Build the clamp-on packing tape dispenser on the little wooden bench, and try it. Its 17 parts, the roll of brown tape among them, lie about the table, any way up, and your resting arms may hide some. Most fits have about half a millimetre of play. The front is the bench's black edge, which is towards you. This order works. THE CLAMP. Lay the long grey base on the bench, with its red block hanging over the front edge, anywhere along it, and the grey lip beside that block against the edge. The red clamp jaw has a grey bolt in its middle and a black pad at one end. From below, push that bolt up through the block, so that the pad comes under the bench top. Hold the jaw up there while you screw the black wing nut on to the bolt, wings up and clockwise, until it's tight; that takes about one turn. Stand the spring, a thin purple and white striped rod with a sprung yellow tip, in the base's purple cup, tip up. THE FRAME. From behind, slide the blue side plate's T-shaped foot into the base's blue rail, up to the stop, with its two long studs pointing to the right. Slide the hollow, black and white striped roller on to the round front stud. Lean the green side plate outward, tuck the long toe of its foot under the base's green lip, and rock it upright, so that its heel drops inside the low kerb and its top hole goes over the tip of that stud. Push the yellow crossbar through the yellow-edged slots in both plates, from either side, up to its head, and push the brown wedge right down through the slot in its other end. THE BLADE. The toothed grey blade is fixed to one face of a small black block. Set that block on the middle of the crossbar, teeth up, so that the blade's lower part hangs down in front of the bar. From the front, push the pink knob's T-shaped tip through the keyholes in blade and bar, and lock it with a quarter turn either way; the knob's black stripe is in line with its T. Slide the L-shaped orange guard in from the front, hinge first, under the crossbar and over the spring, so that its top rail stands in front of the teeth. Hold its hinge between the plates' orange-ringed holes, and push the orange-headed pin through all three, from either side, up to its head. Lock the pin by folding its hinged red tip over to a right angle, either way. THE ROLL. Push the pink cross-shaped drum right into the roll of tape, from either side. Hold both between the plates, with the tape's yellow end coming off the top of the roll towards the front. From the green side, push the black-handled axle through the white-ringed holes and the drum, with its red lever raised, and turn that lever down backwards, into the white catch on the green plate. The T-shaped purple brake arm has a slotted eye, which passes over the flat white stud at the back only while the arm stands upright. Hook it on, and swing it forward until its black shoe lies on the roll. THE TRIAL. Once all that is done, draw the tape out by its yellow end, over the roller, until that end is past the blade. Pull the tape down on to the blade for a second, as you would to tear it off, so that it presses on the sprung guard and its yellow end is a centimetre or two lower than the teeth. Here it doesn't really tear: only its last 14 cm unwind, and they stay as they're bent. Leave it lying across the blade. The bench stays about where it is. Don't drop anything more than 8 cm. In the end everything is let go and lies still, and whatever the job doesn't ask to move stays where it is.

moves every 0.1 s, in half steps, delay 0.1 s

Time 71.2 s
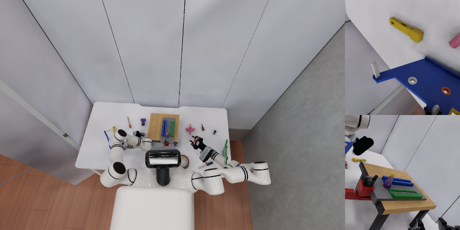C561 R539812379437535569550450571027e614737307 L391838374415550514531571436008e426758358

L500508500
L500506500
hold
hold
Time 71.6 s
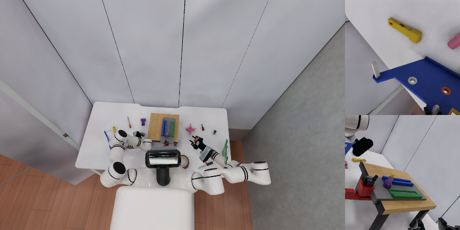C561 R539812379437535569550450571027e614737307 L391839374415550514531571436008e427759358

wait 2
L500500500502500501515
L500500500502500501515
L500500500500500500511
hold
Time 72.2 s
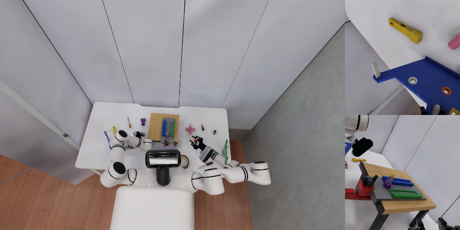C561 R539812379437535569550450571027e614737307 L391839374415550515530571437021e427759358

hold
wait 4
L518490497
L535478493
L550468490504498493500
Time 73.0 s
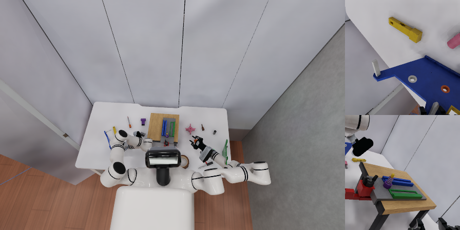C561 R539812379437535569550450571027e614737307 L394837373415550514531571437021e426757358

L555464484507494485500
L521476478514480468500
L490494471520468451500e385422500
L466496463524458450500e359416476
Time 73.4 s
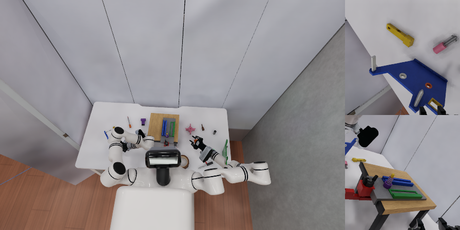C561 R539812379437535569550450571027e614737307 L401834368428569509556566450021e417749358

L468494460527454449500
L468492460531448450500
L471492463533444452500
L472490471533442455500
